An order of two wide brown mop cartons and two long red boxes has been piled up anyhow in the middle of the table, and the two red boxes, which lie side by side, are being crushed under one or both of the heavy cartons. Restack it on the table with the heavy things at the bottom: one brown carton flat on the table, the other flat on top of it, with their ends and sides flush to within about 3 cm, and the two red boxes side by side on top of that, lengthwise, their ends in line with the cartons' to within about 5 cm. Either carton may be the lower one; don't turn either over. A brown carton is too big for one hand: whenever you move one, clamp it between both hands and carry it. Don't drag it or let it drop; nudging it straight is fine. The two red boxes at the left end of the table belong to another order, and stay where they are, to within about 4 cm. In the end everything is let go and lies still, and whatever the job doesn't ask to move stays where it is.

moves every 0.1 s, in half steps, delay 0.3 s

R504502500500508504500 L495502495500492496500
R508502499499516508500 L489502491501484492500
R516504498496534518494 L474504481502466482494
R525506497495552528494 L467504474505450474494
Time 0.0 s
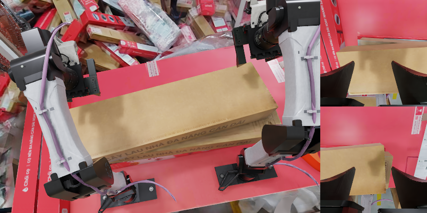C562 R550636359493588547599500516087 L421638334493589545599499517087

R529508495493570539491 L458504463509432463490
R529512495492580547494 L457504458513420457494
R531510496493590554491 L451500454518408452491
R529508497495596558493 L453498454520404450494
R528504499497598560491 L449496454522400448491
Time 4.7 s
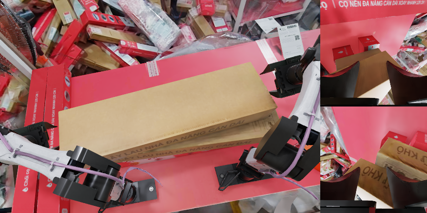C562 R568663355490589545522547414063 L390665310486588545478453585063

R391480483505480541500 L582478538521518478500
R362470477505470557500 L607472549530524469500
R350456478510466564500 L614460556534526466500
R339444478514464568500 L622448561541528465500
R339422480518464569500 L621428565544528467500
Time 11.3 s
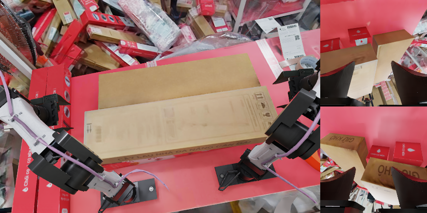C562 R585675349489596527504528404085 L395666327501595532485468594085

R508466481505490491500 L510494471500510504500
R507476493507492491500 L506494483500508504500
R506480499507494491500 L507494491502506504500
R506480501505496493500 L505492495
R504480500505498493500 L507492495
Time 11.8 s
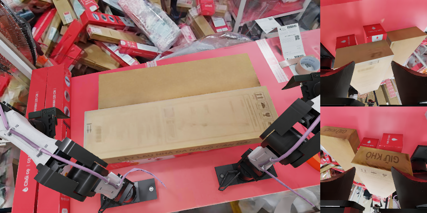C562 R586666338489596525508526404086 L397666316503596529487472595085

R506482501505498493500 L505492495
R506482501505498495500 L505492495
R504482500505498495500 L505492495
R506482501505498493500 L507492495
R506482501505498495500 L507492495
R506482501505498495500 L504494497
R506482501505498493500 L504496497
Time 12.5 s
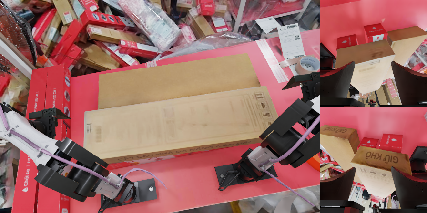C562 R586666338489596526509527404086 L397666315503596529489472595085

R506482501505500493500 L504496497
R506482501505500495500 L504496498
R504482500505500495500 L504496498
R506482501505500495500 L504496498
R506482501505500495500 L504496498
R506482501505500495500 L504496497
R506482503505500495500 L504496498
R506482503505500495500 L502498498
R504486500505498495500
R502488500505498495500
R502488500505498495500
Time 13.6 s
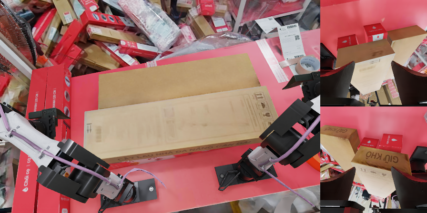C562 R586665338490596526509527404086 L398665315502596529490471595086

R502488500
R500490500
R500490500
R500510500 L502520498
R500532498 L502540498
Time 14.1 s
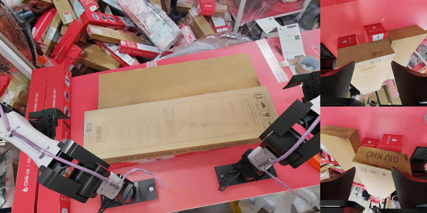C562 R586665338490596527510527404086 L398665315502596529490471595086

R494568497 L500572500
R489596493 L502592500
R471590488498500504500 L518586502
R455574487 L532570504
R447538488 L537534509
R445514491 L541512513
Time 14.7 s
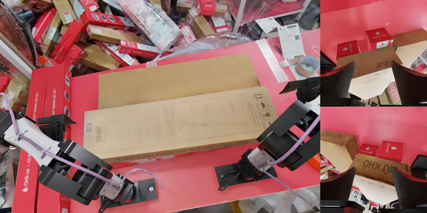C562 R587676338492596528510529405086 L399678315502596529490471595086

R440502497503500510500 L548498520505502491500
R436502500504498519500 L556498523508504481500
R415500502506492535500 L573494527512508469500
R395496503509488545500 L597490534519514460500
R388488509512486550500 L600482540523518458500
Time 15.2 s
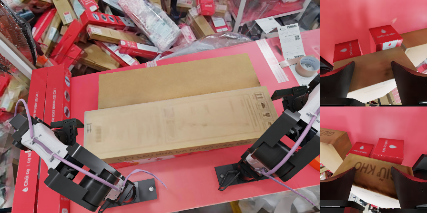C562 R579682336493596528510528405086 L405684314503596529489471595086

R382482512516486554500 L605474545528518455500
R383466516520486555500 L603458549532518455500
R385452520522488553500 L600442552534518456500
R384430530522488555500 L599422560534516456500
R384410540522490555500 L600402571534514456500
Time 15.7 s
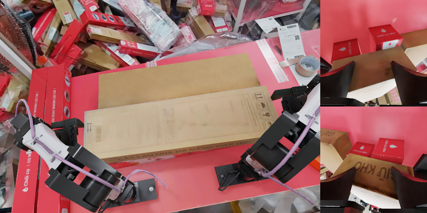C562 R579682336493596528509529405086 L406684315503596529487471595086

R381402570522490555500 L609396600534516452500
R378406592521490559500 L614398623532516450500
R369422619517486562500 L625416652531520443500
R363434634515482562500 L633430667527522441500
R355440650514480564500 L641438680528526439500
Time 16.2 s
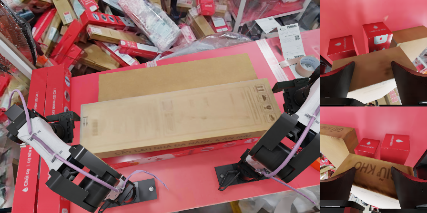C562 R578674341494595530509530405086 L405676320500595531487469594086

R346440657514476564500 L650436690528528439500
R338440654516472564500 L660438689530532439500
R331442649516470564500 L669440686530536439500
R325458628514468564500 L675454664528538439500
R319470611514466564500 L681468649526540439500
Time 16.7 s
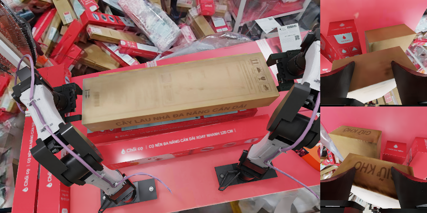C562 R577671369492595529510530405086 L405672347502595531487470594086

R317474577514464564500 L681472615526542439500
R316470556516464564500 L684468593528542439500
R317452532516462564500 L683452569530542439500
R318440524516464564500 L684438559529542441500
R318434518516464564500 L685434555529542441500
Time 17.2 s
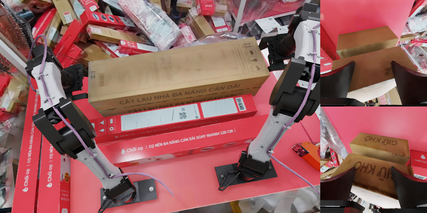C562 R577677390491595529509530405086 L404677368503595530487470595086

R319434516516464564500 L685436555529542441500
R319436514516464564500 L685436555529542441500
R319436514516464564500 L685436553529542441500
R319436514516464564500 L683436552529542441500
R319436514516464564500 L685436553529544441500
R317446514516464564500 L683446552528542439500
R317456514514464564500 L683456552528542439500
R319482510508464563500 L682482548521542440500
R323510501500464563500 L679510538513542441500
R343516497497468554500 L659516531510536449500
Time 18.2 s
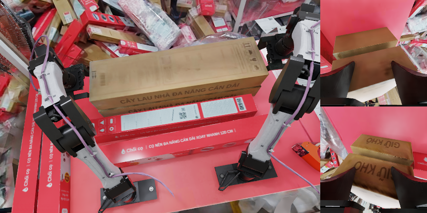C562 R577678393491595530510530405086 L404679370503595531487469594086

R365508500498472546500 L637510531509532457500
R415504502501482526500 L584506524507522475500
R467514504499492508500 L530512516501512494500
R502516504498496502500 L497516508498508500500
R532518502497500496500 L466518502495504505500
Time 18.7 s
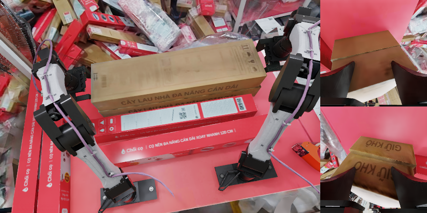C562 R576682393491595529510530405086 L404683370503595530486470595086

R550518502 L448516496498504504500
R562516502 L434516494
R553512478502498498488 L441514471504500502488
R535510458508496499488 L459512453508502503488
R521510426512494501477 L479514421512502503476
R512496405518492502484 L484498401517504506483
